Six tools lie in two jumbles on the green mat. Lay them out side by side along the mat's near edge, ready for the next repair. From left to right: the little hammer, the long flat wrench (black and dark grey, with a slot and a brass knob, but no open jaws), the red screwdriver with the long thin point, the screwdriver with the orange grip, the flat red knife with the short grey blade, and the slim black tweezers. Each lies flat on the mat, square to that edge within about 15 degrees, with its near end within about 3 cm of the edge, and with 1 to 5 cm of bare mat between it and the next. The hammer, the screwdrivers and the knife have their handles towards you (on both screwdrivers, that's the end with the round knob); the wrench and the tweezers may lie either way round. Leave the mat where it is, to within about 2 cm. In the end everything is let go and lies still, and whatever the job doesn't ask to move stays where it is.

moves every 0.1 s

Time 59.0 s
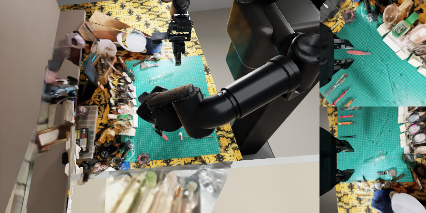C557 R523734469500600500494500600060e541632538 L504752380500600500569500572034e522635332

L496508501499504500500e501509504
L498508501500503500500e502511502
L498507503501502500500
L497507500500503500500
L497507500500504500500
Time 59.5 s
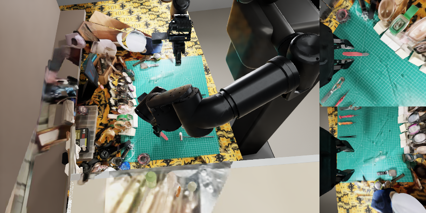C557 R523734469500600500494500600060e541632538 L502756380500600500573500568034e522638334

L499504501
hold
Le502505499
Le502505498
hold
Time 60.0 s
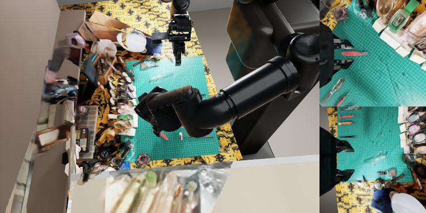C557 R523734469500600500494500600060e541632538 L502756381501600500574499567034e522640335

hold
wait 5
L500506499
L500512499499499500500
L501510500
L502505502
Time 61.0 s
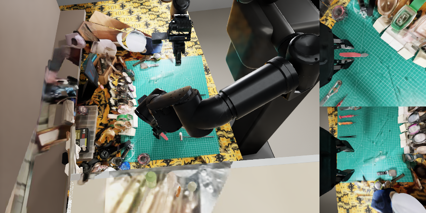C557 R523734469500600500494500600060e541632538 L501759380500600499573501568034e522642335

L500501502501500500466
L500501502501500500466e503505498
L501501501500500500477e502505498
L503501502500500499489
L503501502500500499489
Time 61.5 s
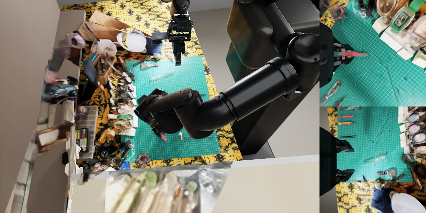C557 R523734469500600500494500600060e541632538 L501759380500600499573501568012e523642335

L502501501500500499489
L502493501
L502485501
L500474501
L498468501
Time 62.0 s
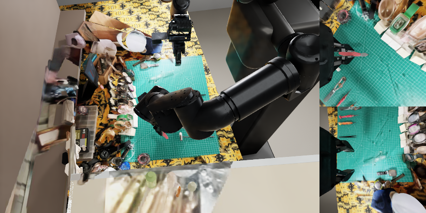C557 R523734469500600500494500600060e541632538 L502753380501600499573500568012e523640333

L498479502
L498492501e502498495
Le502502497
hold
hold
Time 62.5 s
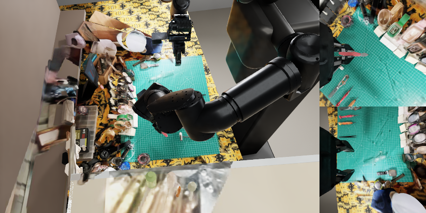C557 R523734469500600500494500600060e541632538 L502749380501600499573500568012e523638331

hold
L510499510501493500490
L519499518502486501490
L526502523501482500490
L528503524499481499490
L528505526498482499490
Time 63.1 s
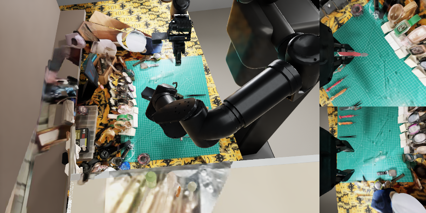C557 R523734469500600500494500600060e541632538 L509749387499600498555502584012e526643329

L528506526497483499490
L528506527497485499490
L529504529498487499490
L530502529500488500490
L530501528501489500490
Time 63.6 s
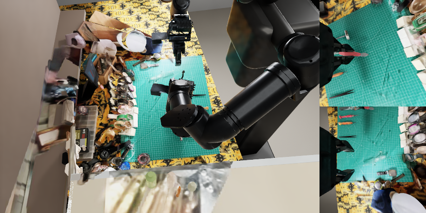C557 R523734469500600500494500600060e541632538 L523751400500600492527507596012e531655332

L530500527501490499490
L530500527502490499490
L530500528502490500490
L531499527502490500490
L531499528503490500490
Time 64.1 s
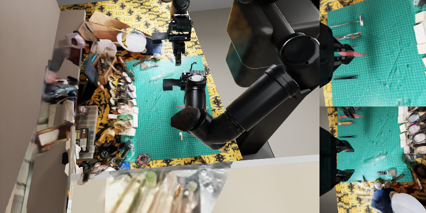C557 R523734469500600500494500600060e541632538 L535751411500600494510506599012e536664335

L530500527504490500490
L520500518503495499490
L518501515502496499490e503506510
L515502515502494500490e503507511
L519502516502495500490
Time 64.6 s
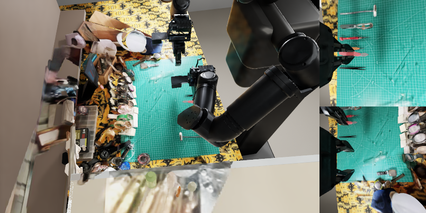C557 R523734469500600500494500600060e541632538 L545752421500600498496502600012e540670340

L513502510501497500490
L510505507501498499490
L506508506
L505508505501499500490
L505507505501499500490
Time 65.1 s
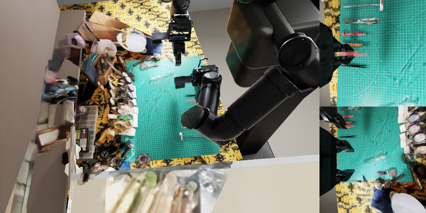C557 R523734469500600500494500600060e541632538 L548755423501600500492500600012e543673343

L505506504500499500490
L504506504500499500490
L504506504
L503505504501499500490
L503502503
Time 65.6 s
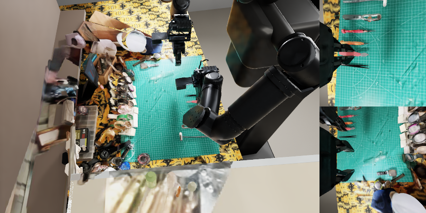C557 R523734469500600500494500600060e541632538 L550758424501600500490500600012e544675344

L502501502
hold
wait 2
L500503501
L500506501
L500504500500500500514
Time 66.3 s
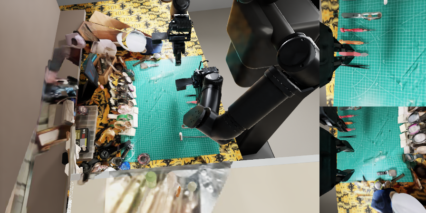C557 R523734469500600500494500600060e541632538 L550759425501600500490500599012e545675344

L501501500500500500512
L501500501500500500510
hold
hold
hold
hold
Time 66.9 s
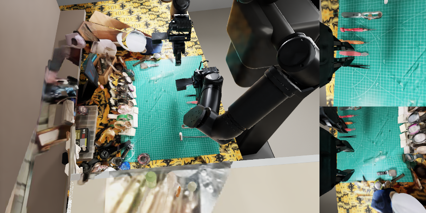C557 R523734469500600500494500600060e541632538 L550759425501600500490500599023e544675344

L500488500500501499537
L499475499500501499537
L493466496501502494526
L490465492502503490508
L482469487502504490500
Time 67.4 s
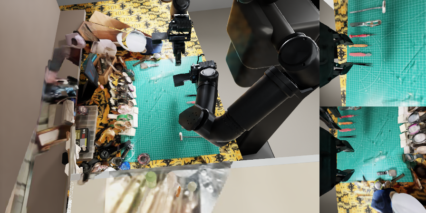C557 R523734469500600500494500600060e541632538 L550747423513599501495499600059e541670340

L483473483502504490500e480472480
L488472484501499501500e485476481
L494468485499496513500
L509467486498497513500
L511468486498496510500
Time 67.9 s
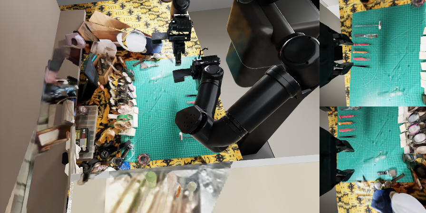C557 R523734469500600500494500600060e541632538 L547733416505600501492500600059e536663332

L506481491499498505500e490487498
L504493497e489488501
L497498498
L499499500
hold
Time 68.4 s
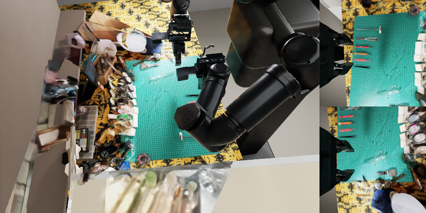C557 R523734469500600500494500600060e541632538 L549729414501600500490500599059e534660332

hold
hold
hold
hold
hold
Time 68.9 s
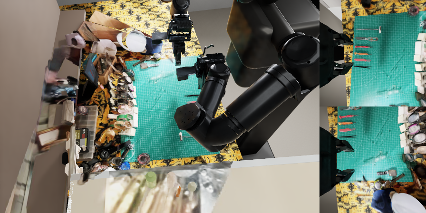C557 R523734469500600500494500600060e541632538 L549729414501600500490500600059e534660332

hold
hold
hold
hold
hold
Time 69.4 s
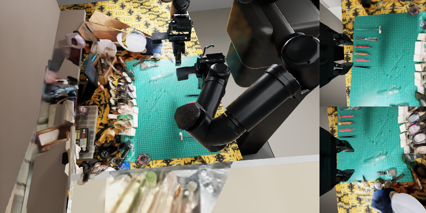C557 R523734469500600500494500600060e541632538 L549729414501600500490500600059e534660332

done
